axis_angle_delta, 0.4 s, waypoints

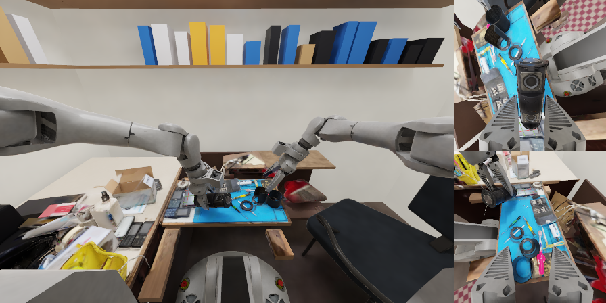R 373 -175 117, 7 52 -85, 99 -13 1, 107. L 282 101 89, 27 -16 -95, -90 30 -31, 71. Base. Camera -239 24 607, 89 0 -46, -1 -100 0

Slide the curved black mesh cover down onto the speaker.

right position: 0.1 -0.7 -1.8; rotation: 0.93 -0.13 -0.36 0.8; gripper: 10.8
left position: 0.0 0.0 0.0; gripper: 4.5
base: 0.0 0.0 0.0
